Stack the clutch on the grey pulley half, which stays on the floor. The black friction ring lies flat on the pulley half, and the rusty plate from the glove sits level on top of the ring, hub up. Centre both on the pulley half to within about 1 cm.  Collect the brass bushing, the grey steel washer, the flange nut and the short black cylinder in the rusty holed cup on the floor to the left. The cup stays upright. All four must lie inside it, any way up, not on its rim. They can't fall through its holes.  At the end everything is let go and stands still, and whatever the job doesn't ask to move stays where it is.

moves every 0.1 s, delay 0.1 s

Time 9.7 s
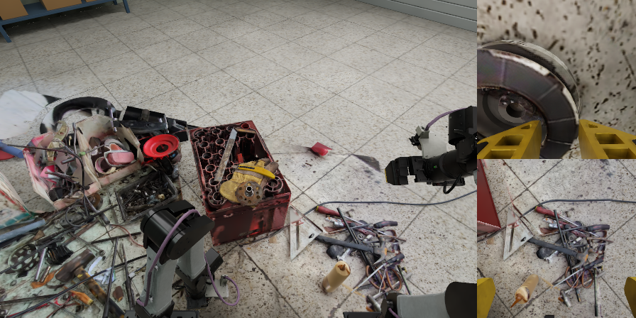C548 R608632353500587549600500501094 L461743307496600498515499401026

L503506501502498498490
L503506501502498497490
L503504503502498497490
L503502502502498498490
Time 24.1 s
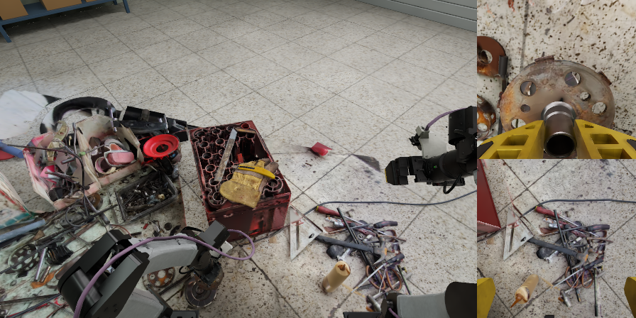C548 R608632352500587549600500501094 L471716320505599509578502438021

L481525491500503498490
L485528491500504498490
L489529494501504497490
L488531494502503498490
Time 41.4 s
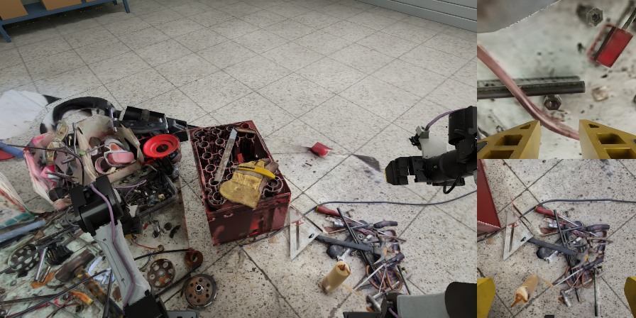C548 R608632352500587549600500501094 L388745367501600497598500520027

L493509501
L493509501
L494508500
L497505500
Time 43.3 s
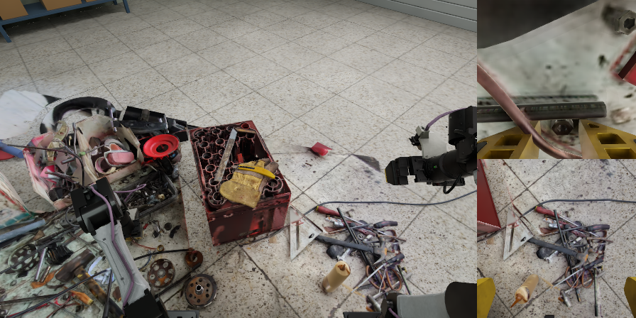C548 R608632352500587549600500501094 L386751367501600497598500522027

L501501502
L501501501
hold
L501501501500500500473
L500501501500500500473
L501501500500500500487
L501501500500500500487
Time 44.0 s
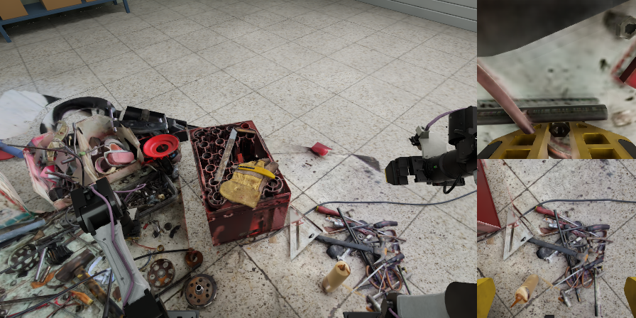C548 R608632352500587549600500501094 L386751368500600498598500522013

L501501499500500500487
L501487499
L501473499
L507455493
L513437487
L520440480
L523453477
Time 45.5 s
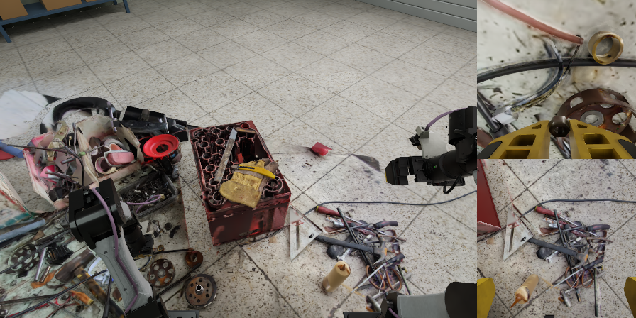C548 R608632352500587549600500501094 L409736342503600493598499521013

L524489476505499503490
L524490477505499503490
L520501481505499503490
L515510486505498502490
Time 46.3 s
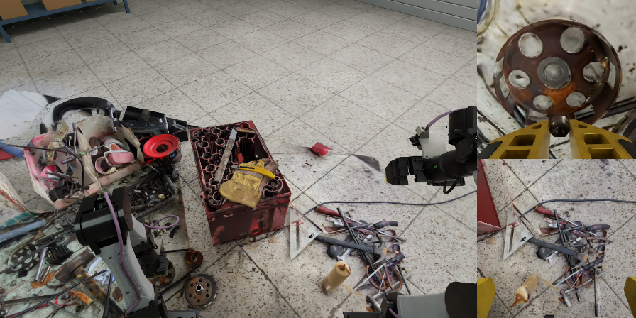C548 R608632352500587549600500501094 L424741327502600495598500522013

L498511503503499502490
L499509502
L499507501
L499506500
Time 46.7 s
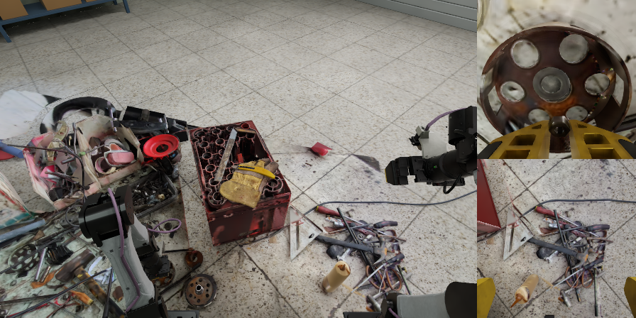C548 R608632352500587549600500501094 L424745328501600497597500522013

L499506500
L499507499
L499504500
hold
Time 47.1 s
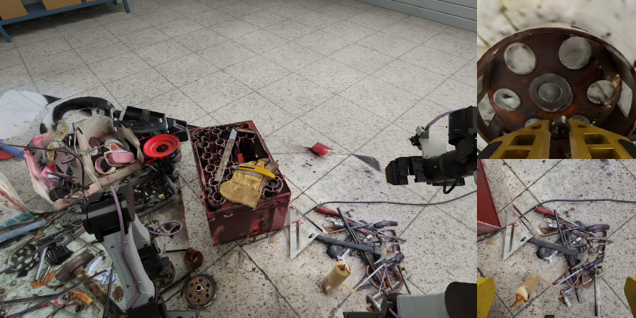C548 R608632352500587549600500501094 L424748327501600497597500523013

L498497502
L498497501
L499497500
L499497500
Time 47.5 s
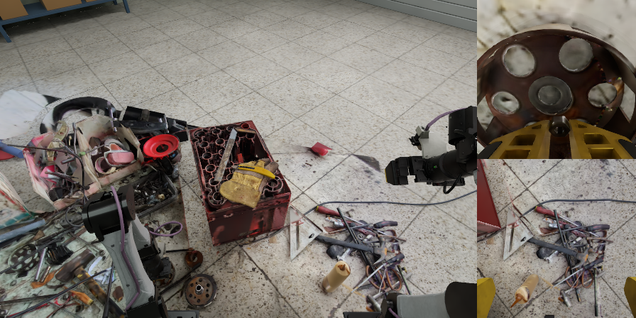C548 R608632352500587549600500501094 L424748328501600497597500523013

L499497500
L499497500
L499497500
L499498500
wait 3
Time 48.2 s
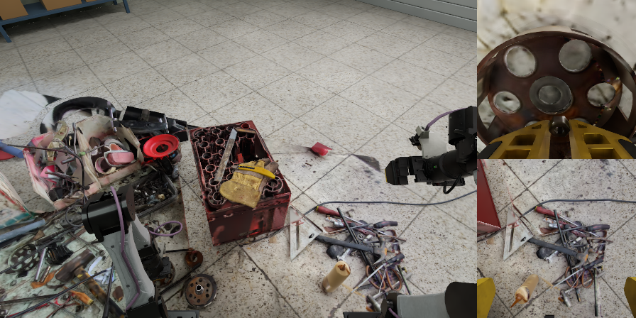C548 R608632352500587549600500501094 L424748328500600498597500523013

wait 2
L500499499500500500514
L500499499500501500509
L500484499500501500507
L500468500
L499457513500495500524
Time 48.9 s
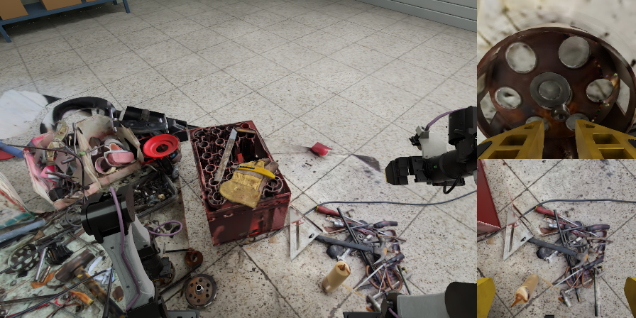C548 R608632352500587549600500501094 L424745328500600499597500523022

L498456524498490499524
L500474528495483498513
L501490527494477497500
L503500521494473497500
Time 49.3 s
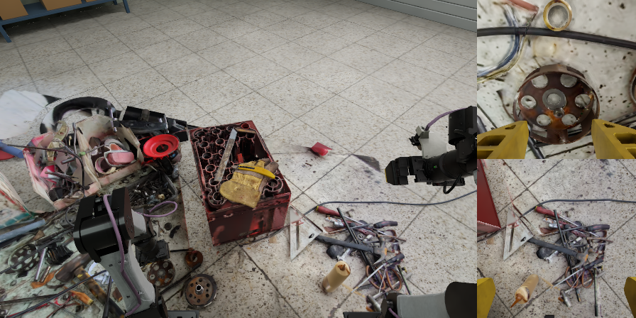C548 R608632352500587549600500501094 L421732340498600504595500531045

L503507518493470496500
L502507521494469497500
L500506526496469498500
L500505529497469498500
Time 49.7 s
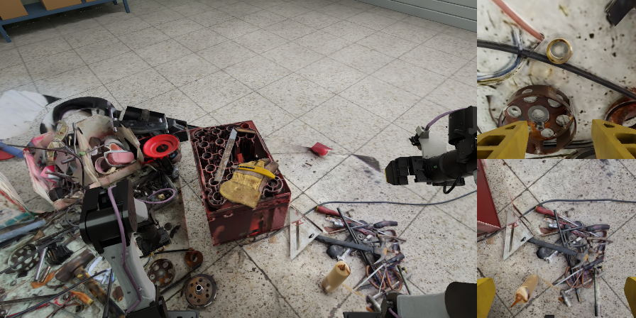C548 R608632352500587549600500501094 L421732349500600501584500555045

L500506528496468498500
L500507527496468498500
L501508527496468498500
L501508526496469498500
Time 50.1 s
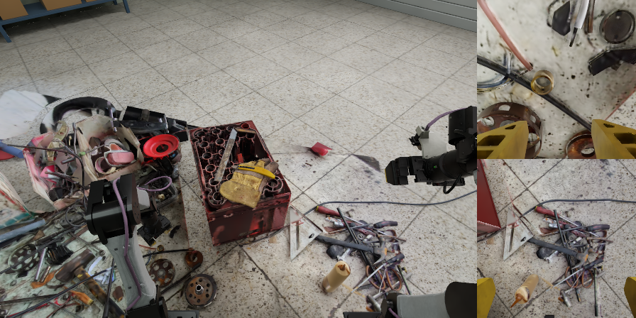C548 R608632352500587549600500501094 L420731360500600502564499577045

L501509526496469498500
L501509526496469498500
L501509526495469498500
L501517525495471498500
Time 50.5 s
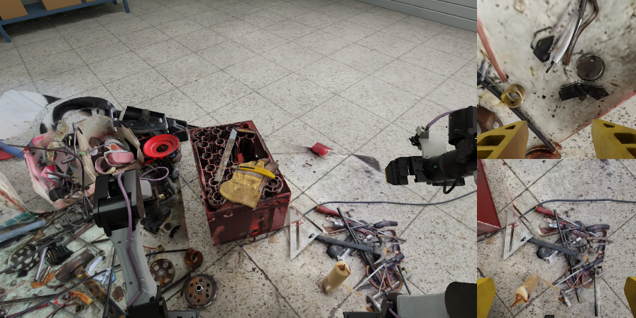C548 R608632352500587549600500501094 L419731372500600503539498592045

L501523522495474498500
L502528516495477498500
L503523505495484498500
L503522499495490498500
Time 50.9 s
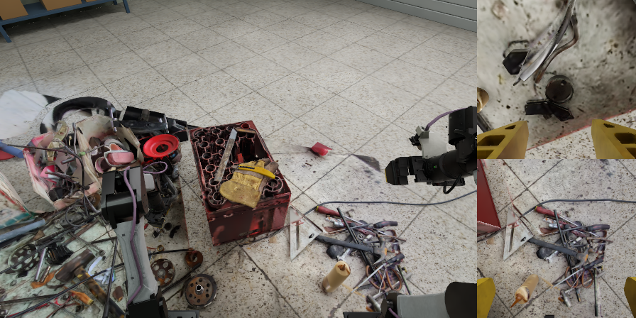C548 R608632352500587549600500501094 L418735381500600502516498599045

L503522497496495499500
L503524498497497499500
L503525498497498499500
L502523500
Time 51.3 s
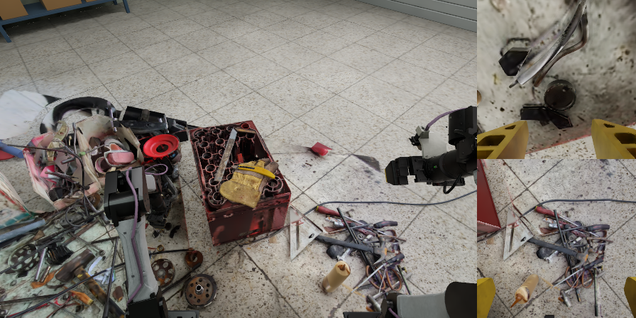C548 R608632352500587549600500501094 L418739380501600500511500599045

L502521501
L502520502
L502520502
L502519502
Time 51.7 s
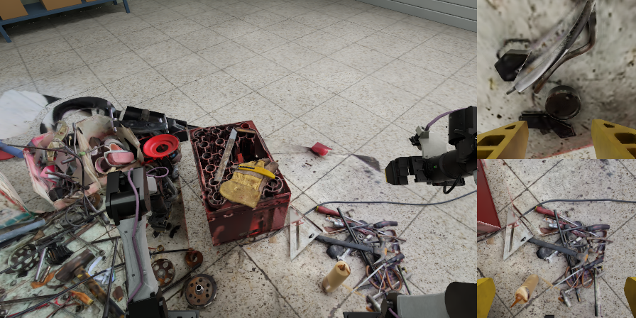C548 R608632352500587549600500501094 L418742380501600499510501600045

L502516502
L502514502
L502512502
L502512501
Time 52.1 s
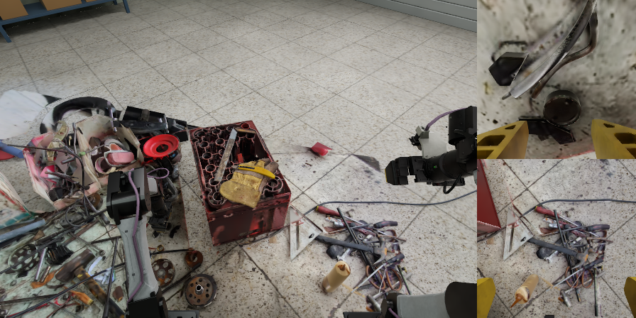C548 R608632352500587549600500501094 L418744380501600499510501600045

L502512500
L502512499
L502510499
L502506499
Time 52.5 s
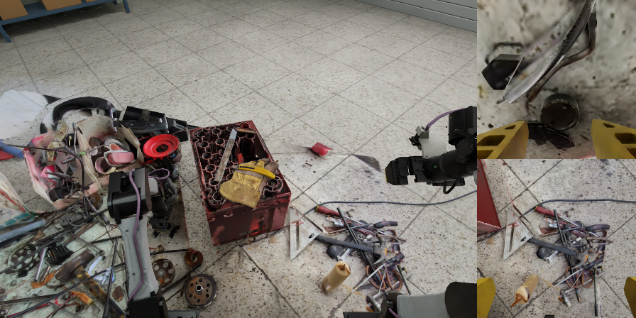C548 R608632352500587549600500501094 L418746381501600499510501600045

L501502501
L500499502
hold
hold
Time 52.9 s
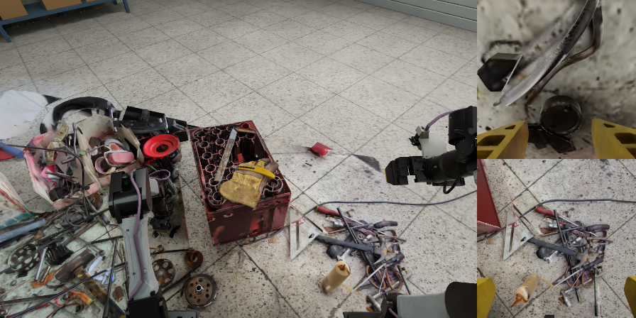C548 R608632352500587549600500501094 L418747381501600498510502600045

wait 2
L500505500
L501509500
L501512500
L501512499
L501509500
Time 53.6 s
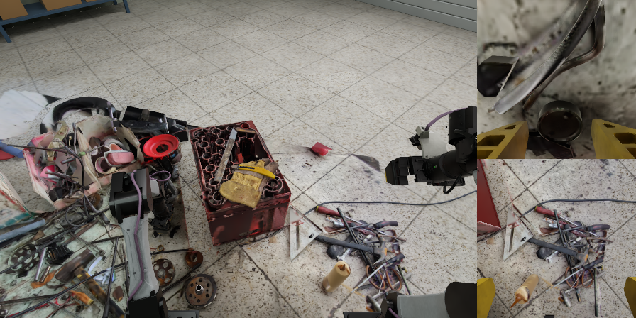C548 R608632352500587549600500501094 L419749381501600498510502600045

L501505502
L500503502
hold
hold
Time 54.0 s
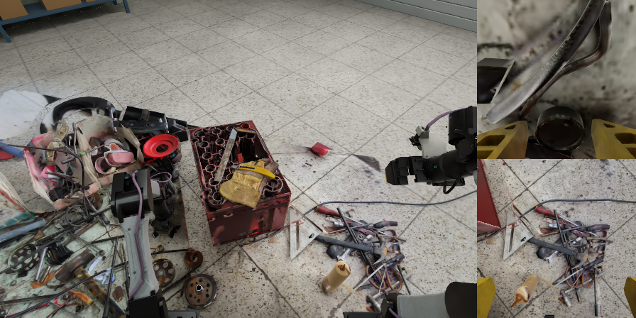C548 R608632352500587549600500501094 L419750381501600498510502600045

hold
hold
hold
L500501499500499500460
L500500500500499500460
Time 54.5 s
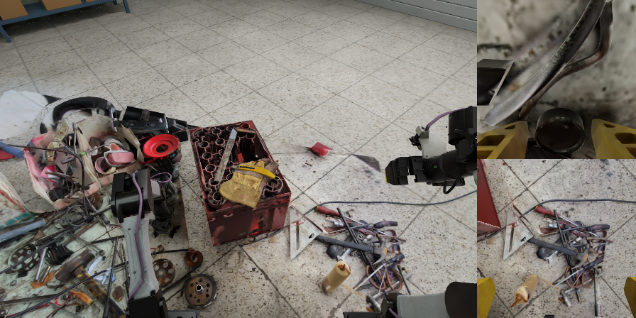C548 R608632352500587549600500501094 L419751381501600498510502600039

L500500500500499500469
L500500499500500500469
L500500499500500500469
L500484499
L500469499
L500452488
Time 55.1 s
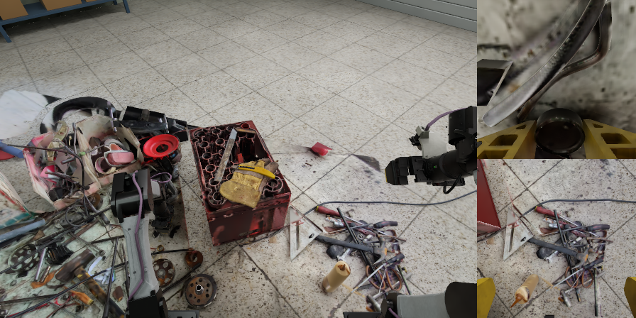C548 R608632352500587549600500501094 L419751381501600498509502600032

L500436479
L499443468
L498461463
L497481456
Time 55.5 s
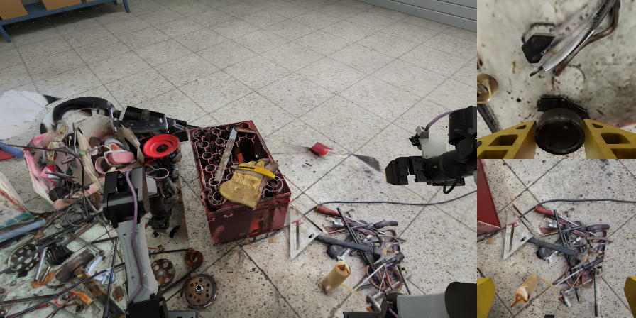C548 R608632352500587549600500501094 L420737374501600498509502600032

L495492466
L494492471
L493488476506501502490
L493486469506501502490
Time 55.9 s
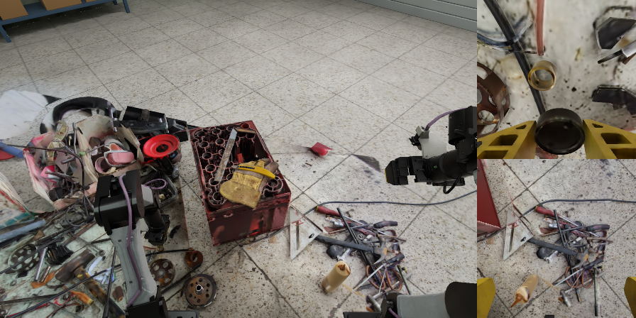C548 R608632352500587549600500501094 L421737359503600493508507599032

L493486479506501502490
L492489479506501502490
L493490476506502502490
L494491465505502501490
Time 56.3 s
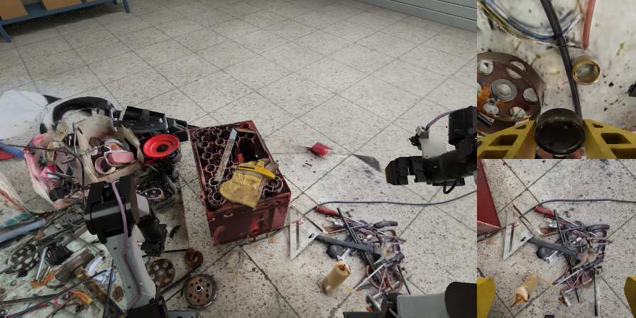C548 R608632352500587549600500501094 L421736348503600495508505600032

L494491475504502501490
L494500480505502502490
L494508484505502502490
L495512480505502502490
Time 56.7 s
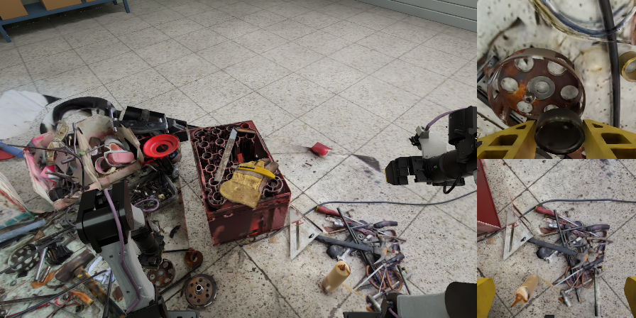C548 R608632352500587549600500501094 L421736337503600495508505600032

L494510485504501502490
L494512495504502502490
L495514501504502502490
L496514501503501501490
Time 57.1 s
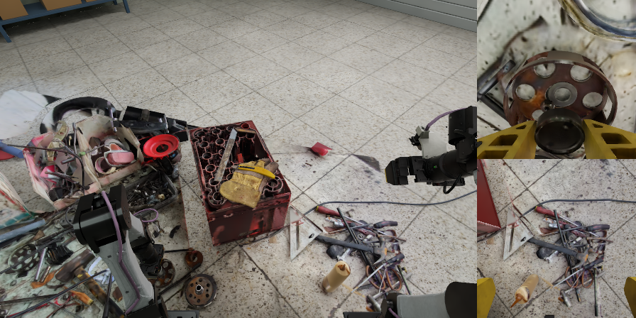C548 R608632352500587549600500501094 L420740332502600497508503600032

L497512499
L497509499
L497508499
L498508498
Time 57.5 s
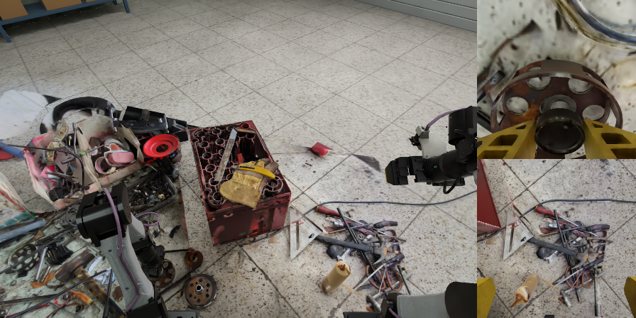C548 R608632352500587549600500501094 L420744333502600498508502600032

L498508498
L498506498
L498503499
L497500499
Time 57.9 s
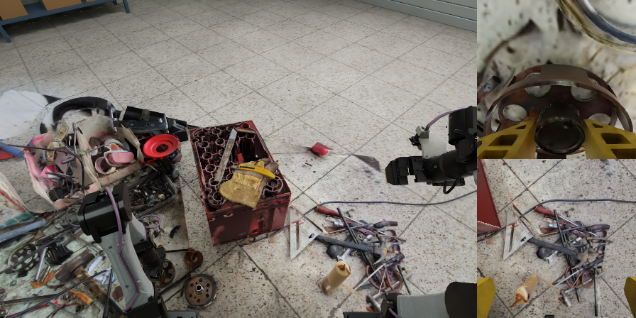C548 R608632352500587549600500501094 L420747333502600498508502600032

L497499499
L498499498
L498499498
L499499498
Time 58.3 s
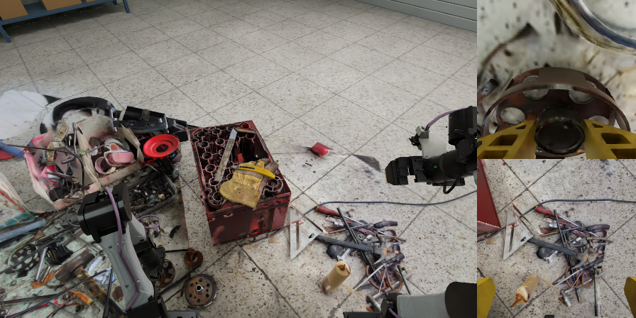C548 R608632352500587549600500501094 L420747333502600499508501600032

L500499498
L500499498
hold
hold
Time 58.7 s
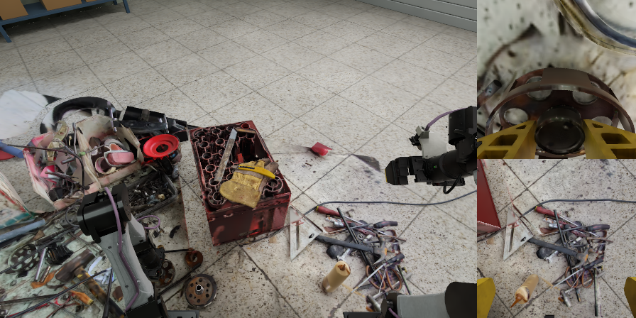C548 R608632352500587549600500501094 L420747332502600499509501600032

hold
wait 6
L500499501500501501514
L499499502500501501509
L499485501500501501508
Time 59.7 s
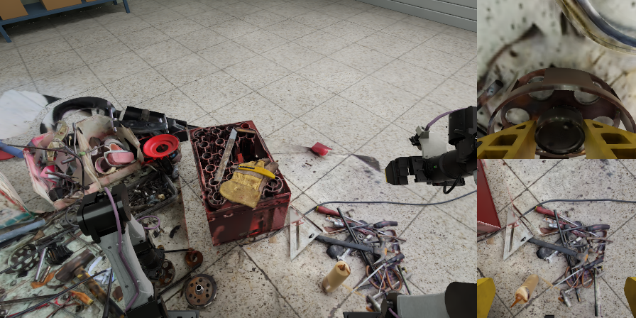C548 R608632352500587549600500501094 L419747332502600499509501600037

L499472501
L499459510500498500500
L500455517498495500500
L501472525495491498500
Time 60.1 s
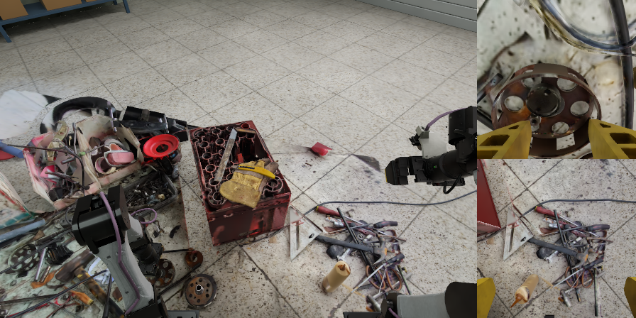C548 R608632352500587549600500501094 L418738336500600503508497600041

L502488531494487498500
L503501529493485497500
L505514523492484497500
L505521517492485497500
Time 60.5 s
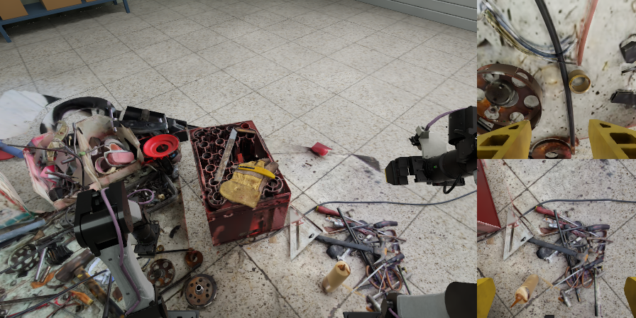C548 R608632352500587549600500501094 L416731350499600505499495600041

L504523515493486498500
L503520512495489499500
L503520506496492499500
L503520501496495499500
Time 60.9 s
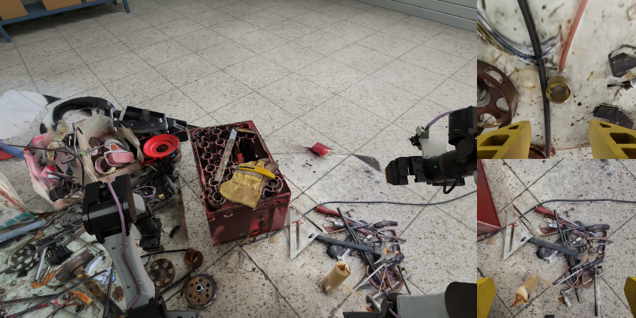C548 R608632352500587549600500501094 L416736356501600502487498599041

L503521498497497499500
L503519500498498500500
L502517502
L502517501
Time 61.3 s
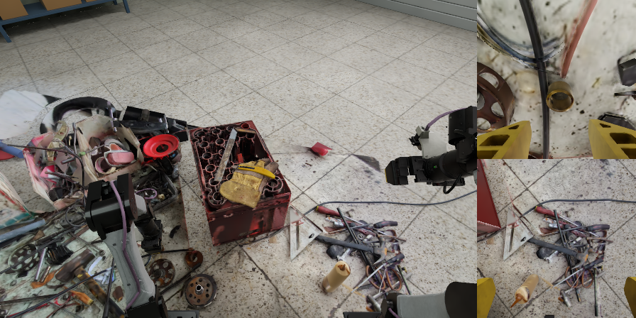C548 R608632352500587549600500501094 L416739356501600500484500599041

L502518500
L503518500
L503515500
L502512500
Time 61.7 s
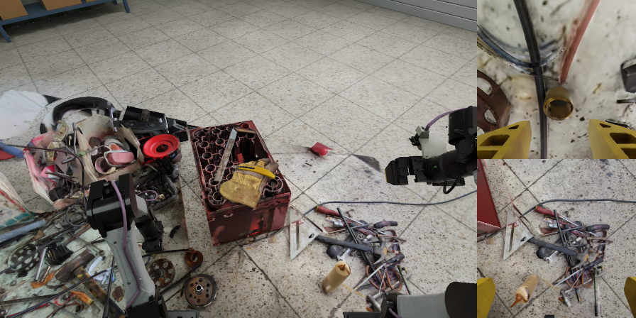C548 R608632352500587549600500501094 L416742356501600501484500599041

L502509500
L502509500
L503509499
L503509499
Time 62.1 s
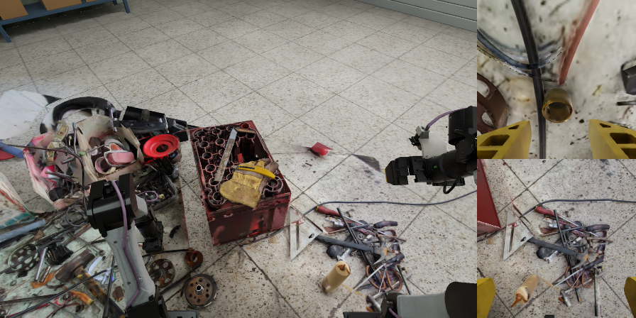C548 R608632352500587549600500501094 L416743356501600501484499599041

L502507499
L501504499
hold
hold
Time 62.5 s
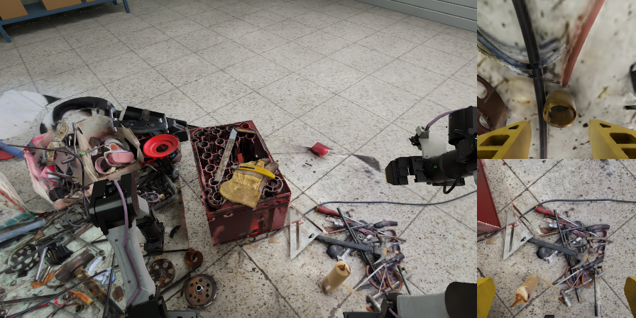C548 R608632352500587549600500501094 L417745356501600499483501599041

hold
hold
L499506500
L498511500
L498513499
